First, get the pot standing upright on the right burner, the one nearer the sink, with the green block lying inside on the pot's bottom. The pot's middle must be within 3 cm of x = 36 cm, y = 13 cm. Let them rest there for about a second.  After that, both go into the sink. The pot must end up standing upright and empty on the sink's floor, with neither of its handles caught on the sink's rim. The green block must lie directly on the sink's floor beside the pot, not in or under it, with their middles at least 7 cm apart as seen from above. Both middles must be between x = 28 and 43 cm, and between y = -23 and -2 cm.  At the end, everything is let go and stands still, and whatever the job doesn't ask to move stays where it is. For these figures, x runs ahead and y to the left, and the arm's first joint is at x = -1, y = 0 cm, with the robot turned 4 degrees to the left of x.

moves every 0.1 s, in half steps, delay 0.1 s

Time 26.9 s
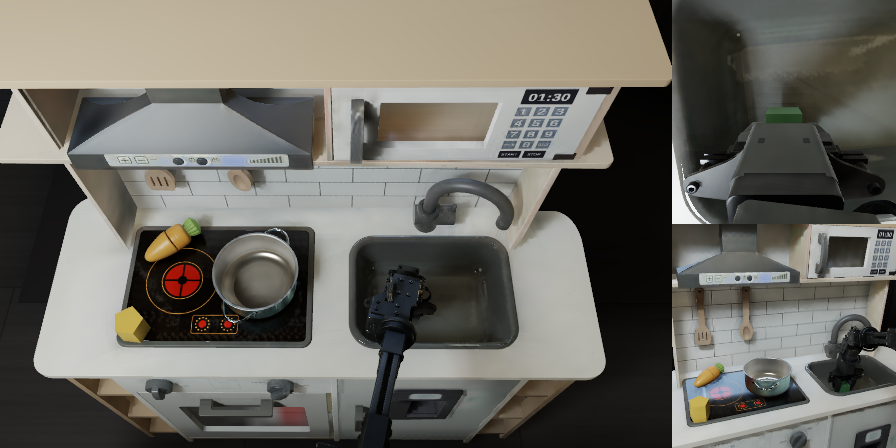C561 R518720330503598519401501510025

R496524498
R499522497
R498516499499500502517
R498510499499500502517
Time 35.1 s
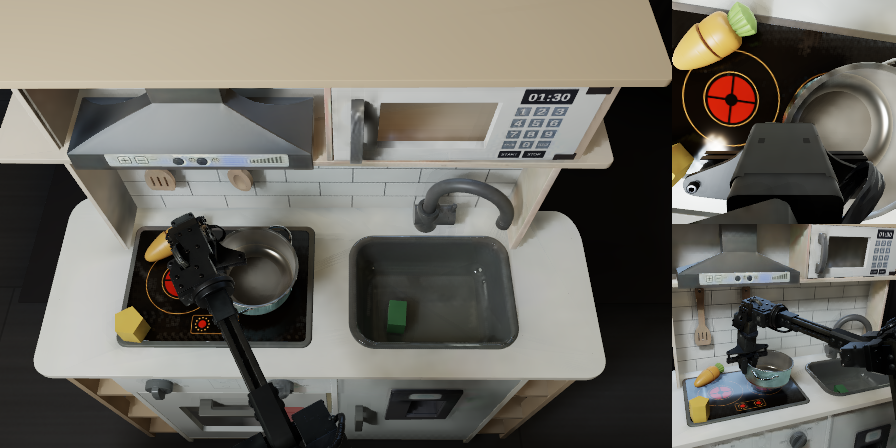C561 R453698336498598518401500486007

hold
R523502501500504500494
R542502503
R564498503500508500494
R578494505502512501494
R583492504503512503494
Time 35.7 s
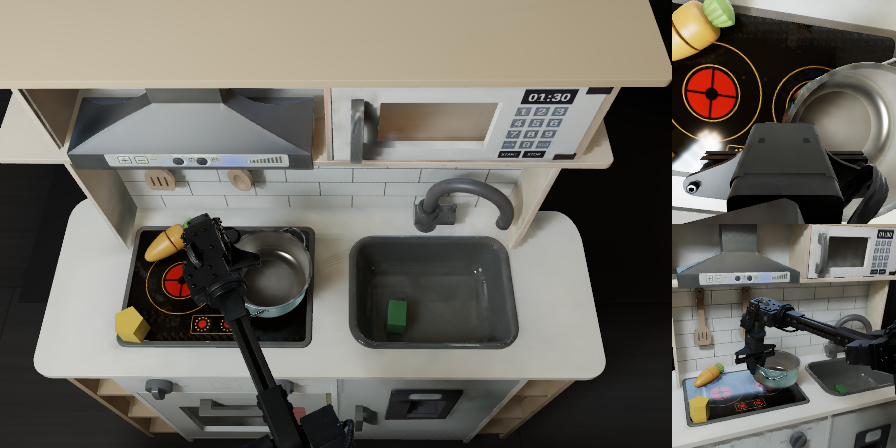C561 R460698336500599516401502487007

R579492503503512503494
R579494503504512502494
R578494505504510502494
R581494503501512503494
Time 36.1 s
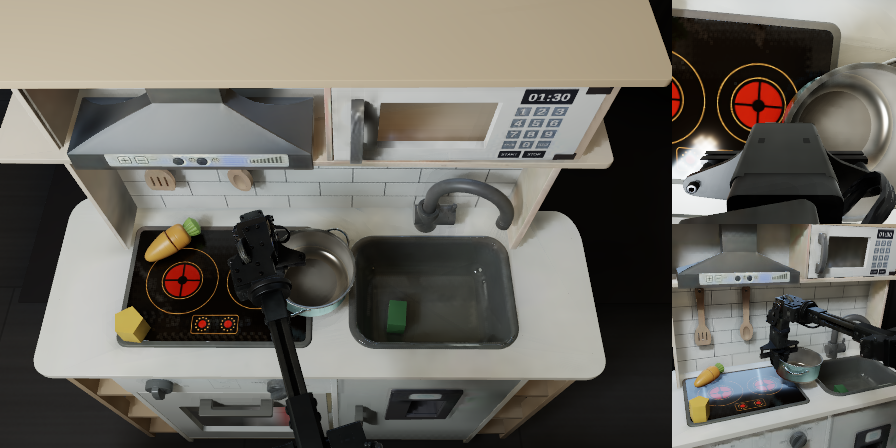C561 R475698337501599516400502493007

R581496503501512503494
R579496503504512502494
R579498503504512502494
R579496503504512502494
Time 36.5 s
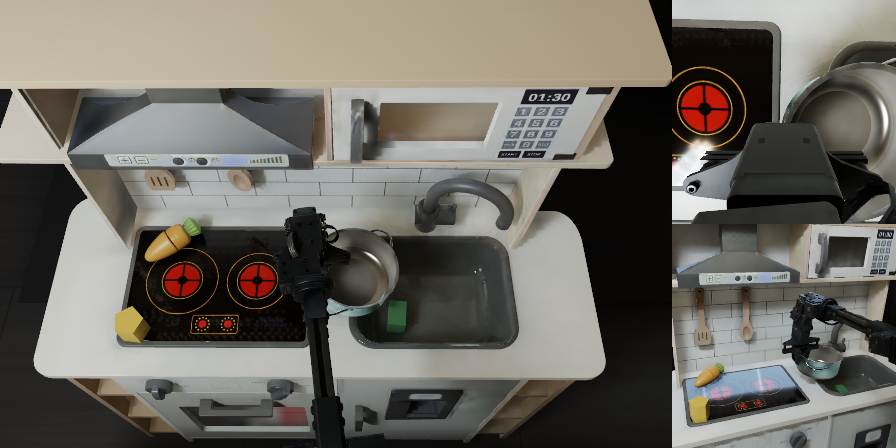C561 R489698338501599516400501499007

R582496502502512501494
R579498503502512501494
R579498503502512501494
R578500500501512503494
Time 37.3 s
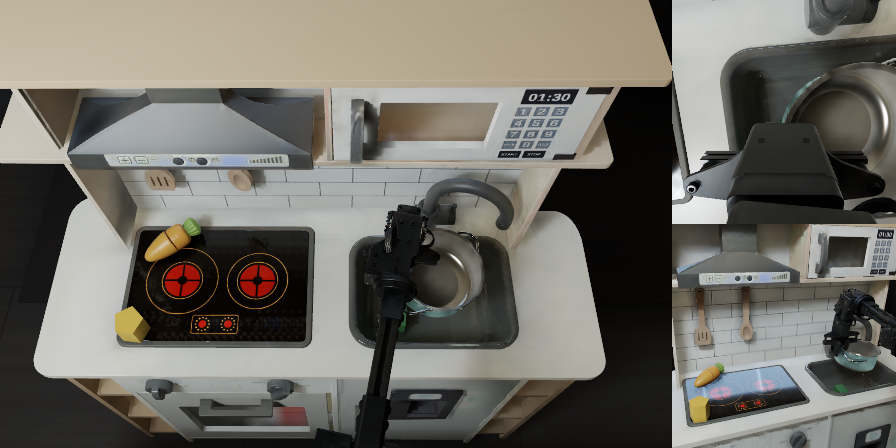C561 R518697338502598518401501510006

R538560503501506503494
R518568503
R505572498
R501552498
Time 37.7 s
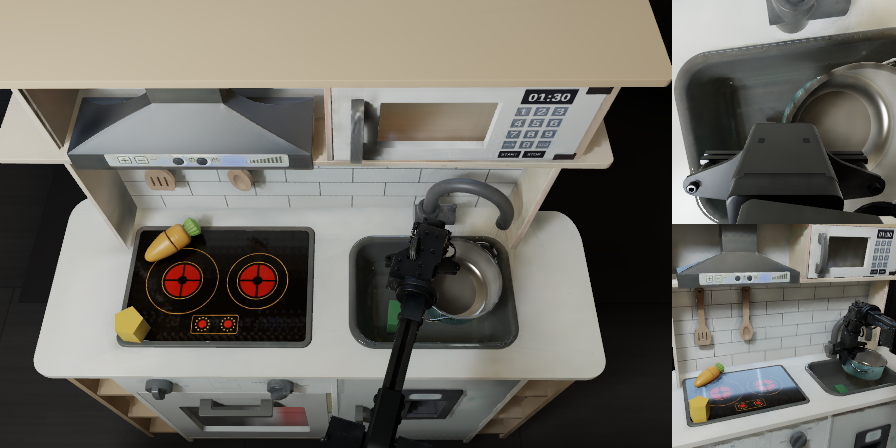C561 R525707339503598519401500513006

R501542498
R501538498
R501536498
R501530498
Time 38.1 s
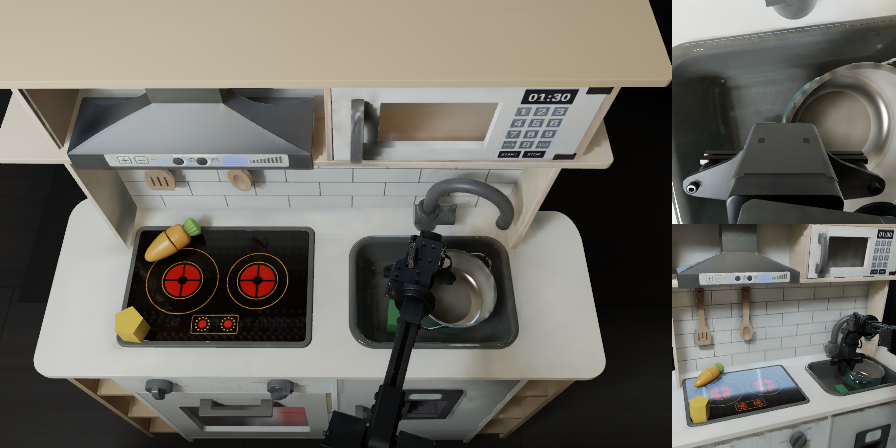C561 R525714339503598519401500513006

R501518498
R501518498
R502518501
R503522499
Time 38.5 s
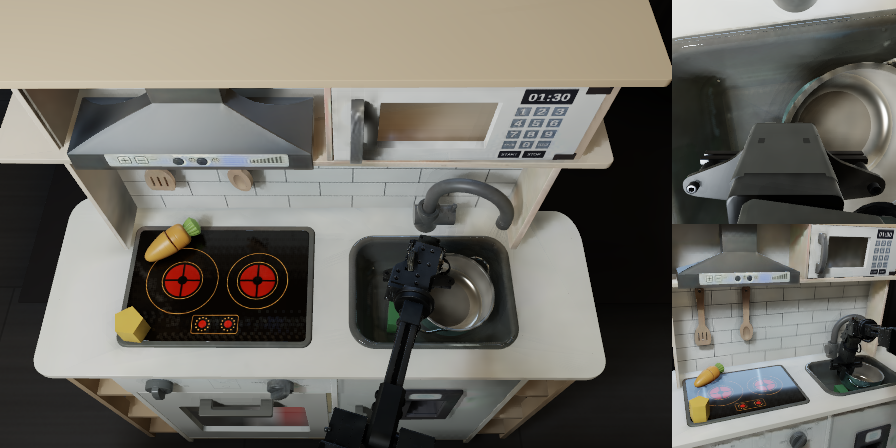C561 R524717339503598519401500513006

R501522498
R501520498
R501514498500502500520
R500514496497502501520
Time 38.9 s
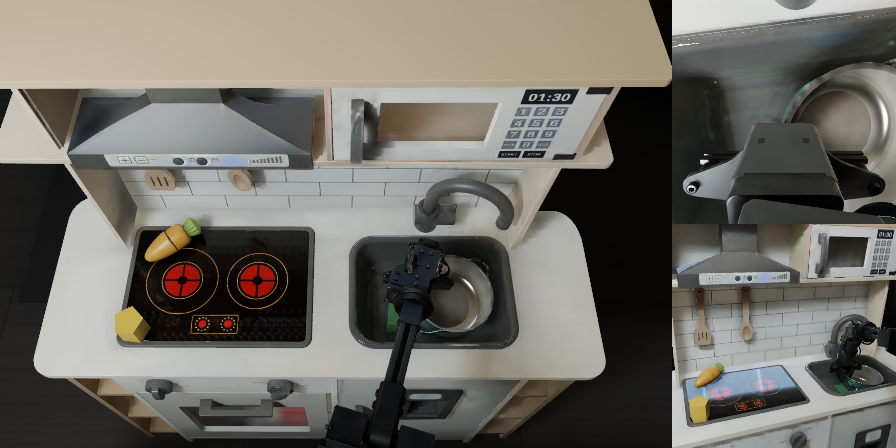C561 R525719339503598520401500513008

R502512496497502501515
R502512496
R501510498
R502508496
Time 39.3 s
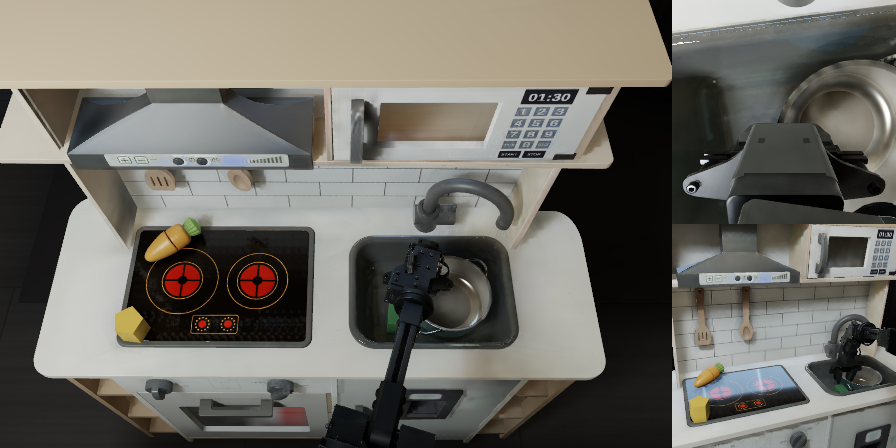C561 R525720339503598519401500513025

R502508496
R501506498
hold
hold
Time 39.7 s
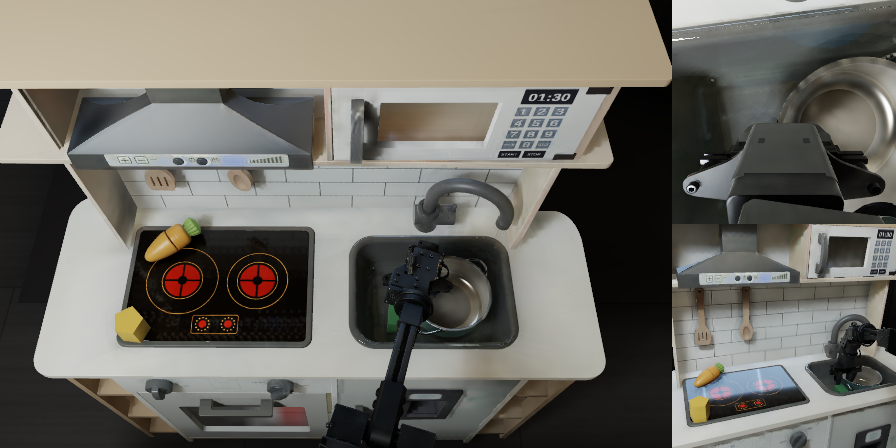C561 R525721339502598519401500513025

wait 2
R500476500
R500452500
R496418498
R493392497
R479396489507496499505
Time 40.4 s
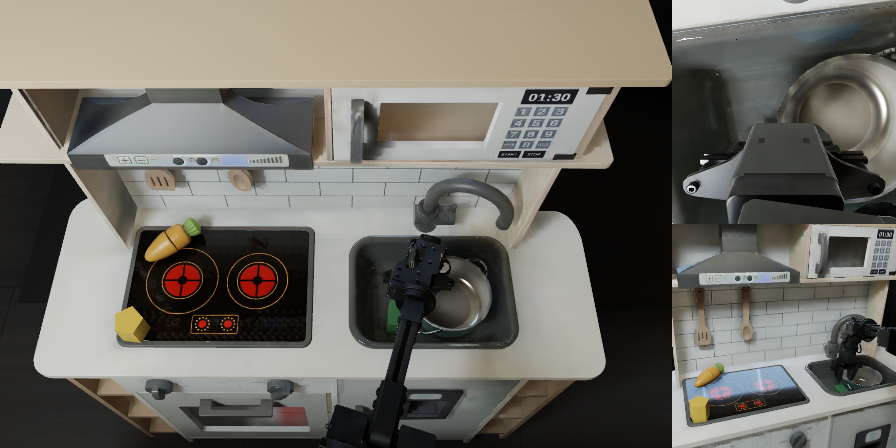C561 R524714338501599514401499513025

R465418481507496499505
R454440470503494499507
R444452463503492499505
R438454461504492500507
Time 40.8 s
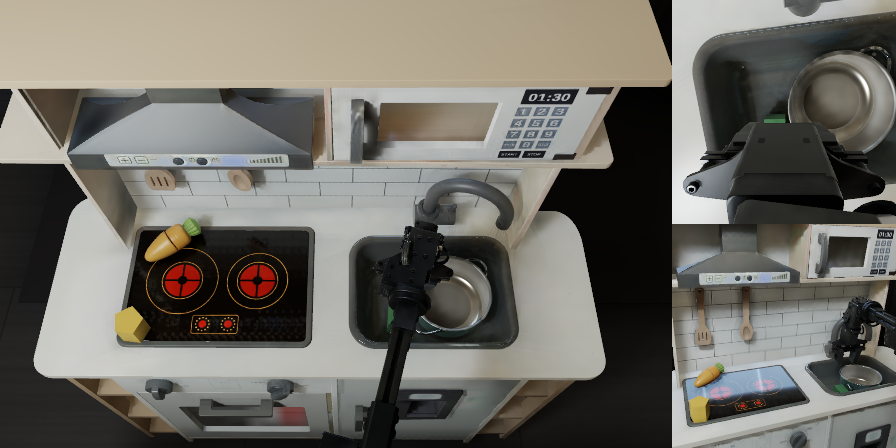C561 R520700334501598518401499512032

R438460457503490499505
R440460457503490499507
R442462458501492498505
R461472473501494498500
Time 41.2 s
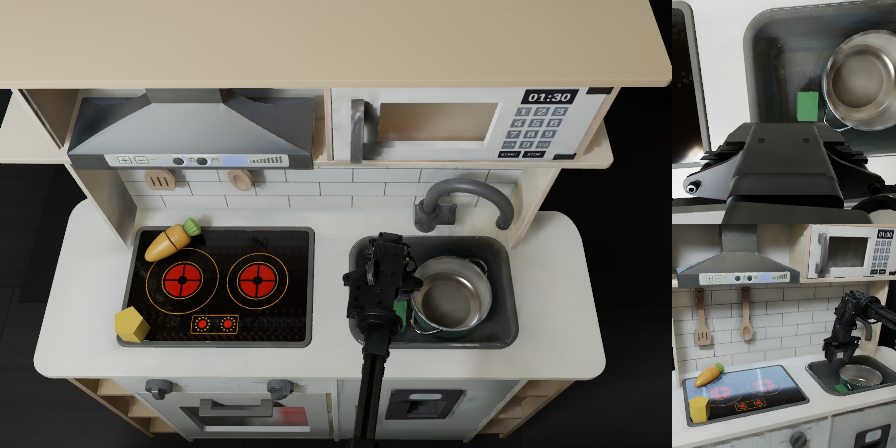C561 R509694327500598518400498508041

R467478475501494498505
R470480474501496498505
R468478473501494498500
R474478478501494498500
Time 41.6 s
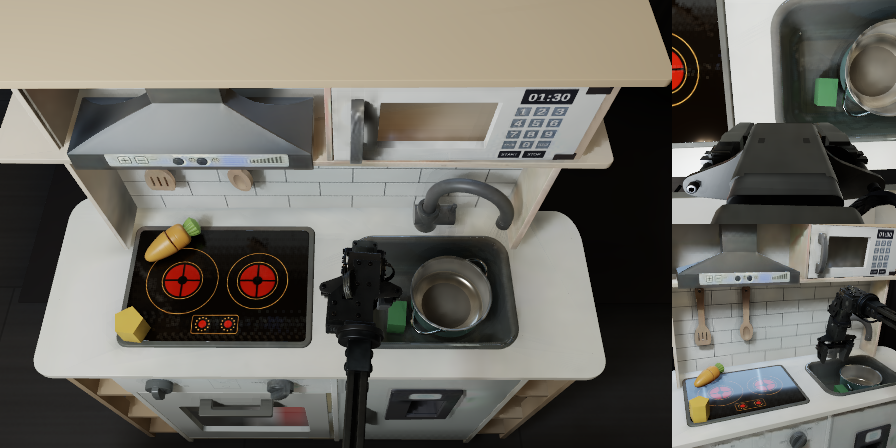C561 R502691323499598518400498505047

R480484481
R484486482
R485486485
R486488486502496496500
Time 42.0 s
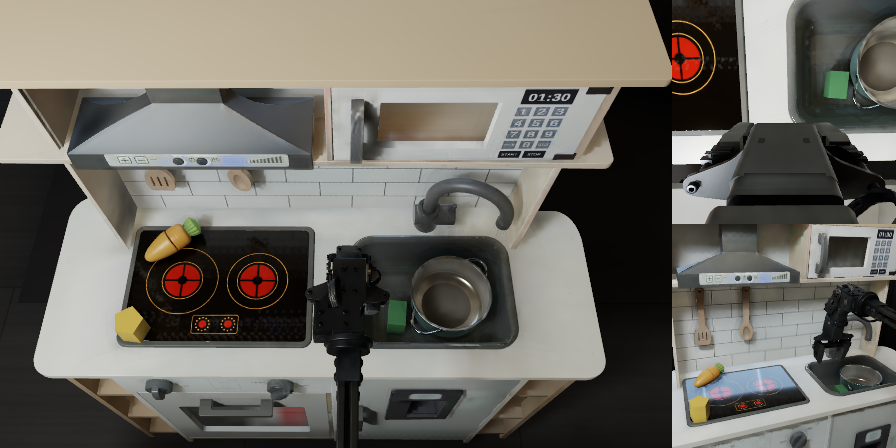C561 R498689321498598518400498503047

R486488486
R486488486
R488488486
R494492489
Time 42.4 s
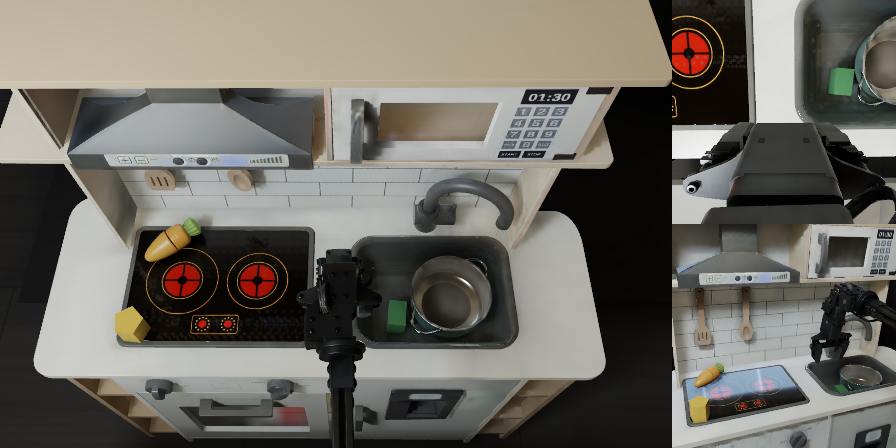C561 R496688319499598519400498502047

R499492493
R500494494
R500494494
R500494496
R500494496
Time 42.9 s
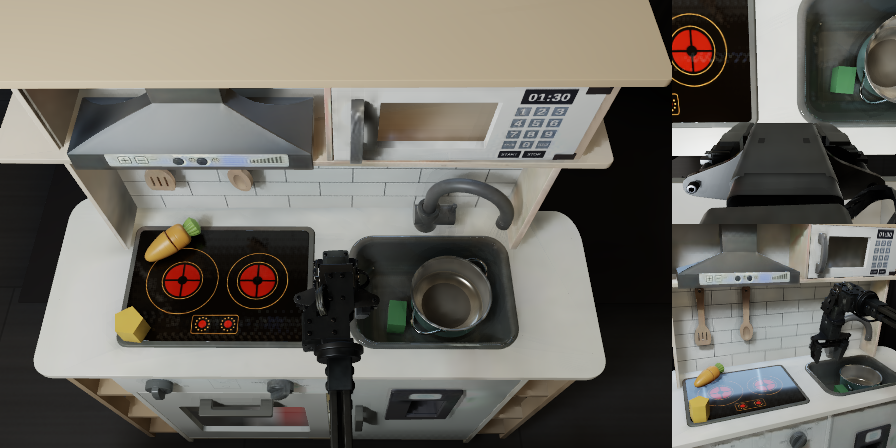C561 R496688319499598518400499502047

R500496496
R499496497
hold
hold
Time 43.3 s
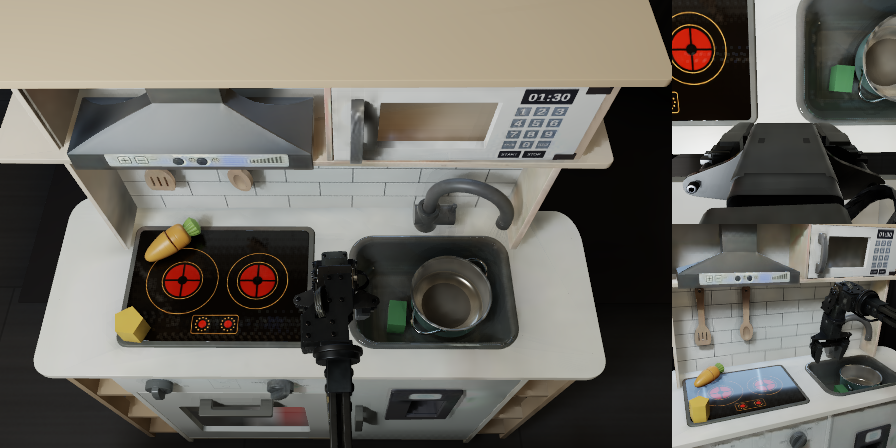C561 R495687318499598519400499501047

hold
hold
hold
hold
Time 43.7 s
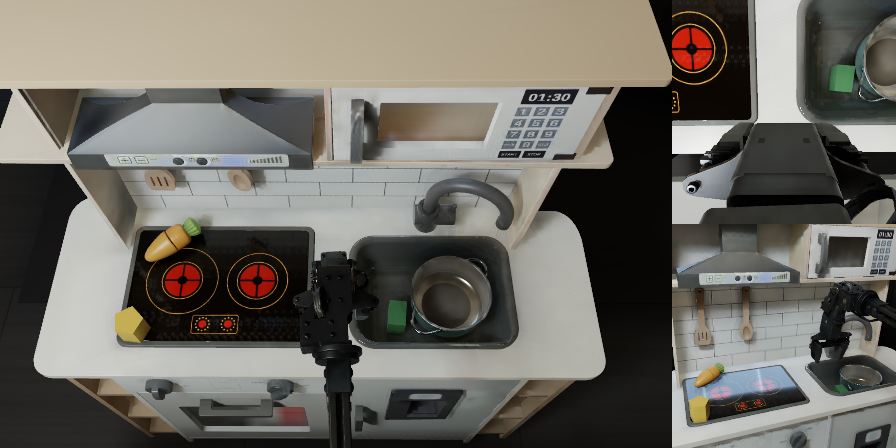C561 R495687318500598519400499501047

hold
hold
hold
hold
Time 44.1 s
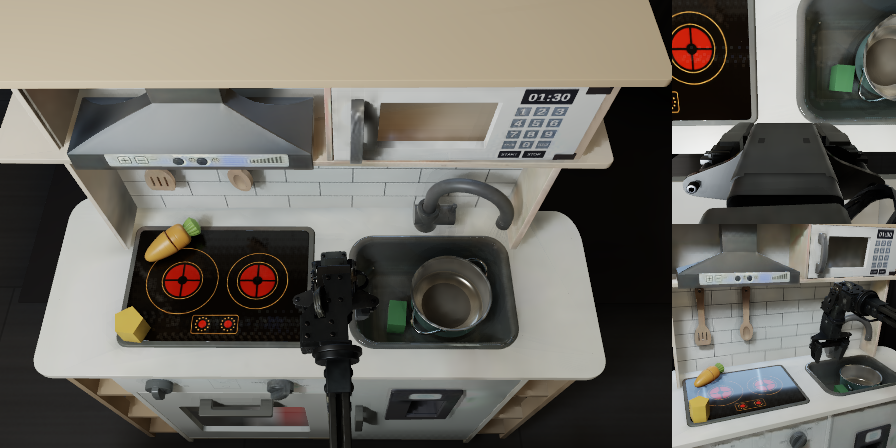C561 R495687318500598518400499501047

hold
hold
hold
hold
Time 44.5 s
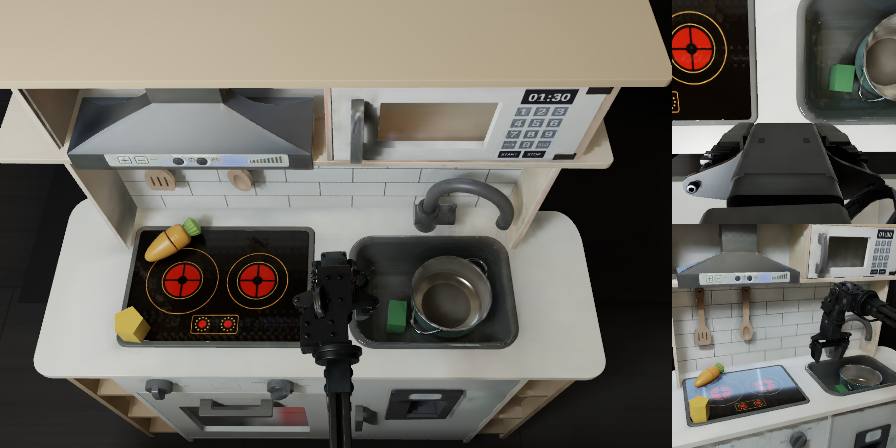C561 R495687318500598518400499501047

done
